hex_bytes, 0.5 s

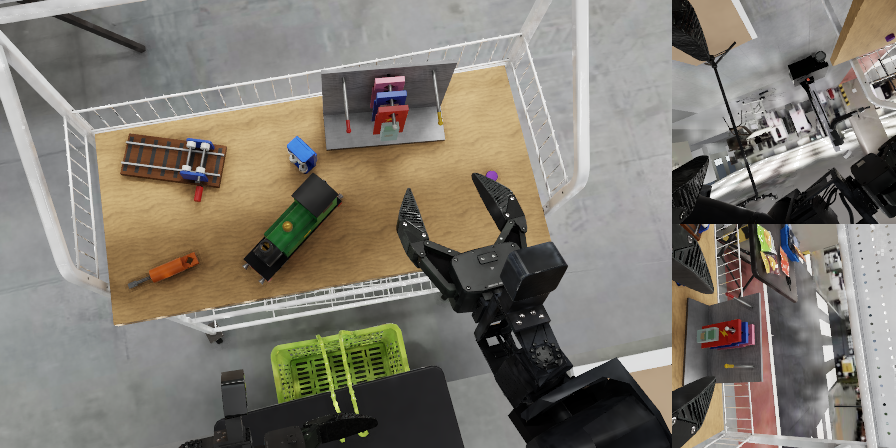R 124 732 232, -28 30 91, 96 12 26, 82. L 77 853 -74, 97 11 22, 17 -93 -33, 94. Camera 979, 0 97 23, 100 0 0

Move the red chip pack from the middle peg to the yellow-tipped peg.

7E8749A7261F41C7DB738800800800800800800000
